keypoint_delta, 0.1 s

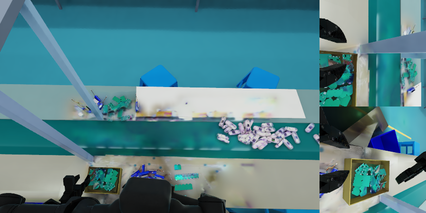R -209 1324 52, -73 68 1, 1 0 100, 53. L -475 1318 143, 1 76 65, 100 0 -1, 51. Camera 1457, 1 90 44, 100 -1 0

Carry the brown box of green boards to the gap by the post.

R513492499500500493500500507 L501492491509501499492501499
